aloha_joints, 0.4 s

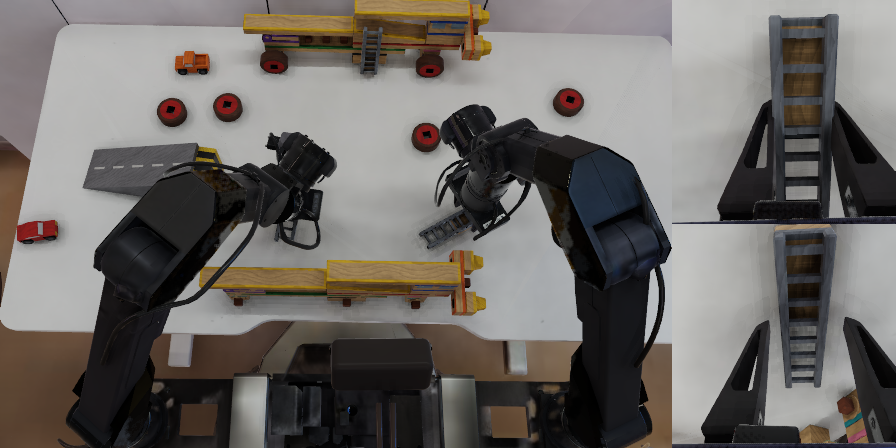R joints 24 128 -77 39 1 85, 322 -186 46, -1 0 -100, -87 -49 1, 47. L joints -37 126 -67 10 11 -27, 348 103 38, 36 -5 -93, -16 -99 -1, 31. Camera -1 33 954, 32 0 -95, 0 -100 0
[-0.652, 2.206, -1.168, 0.174, 0.194, -0.470, 0.32, 0.414, 2.227, -1.347, 0.687, 0.016, 1.479, 0.49]

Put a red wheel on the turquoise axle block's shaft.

[-0.597, 2.185, -1.079, 0.113, 0.218, -0.532, 0.00, 0.414, 2.227, -1.347, 0.687, 0.016, 1.479, 0.49]
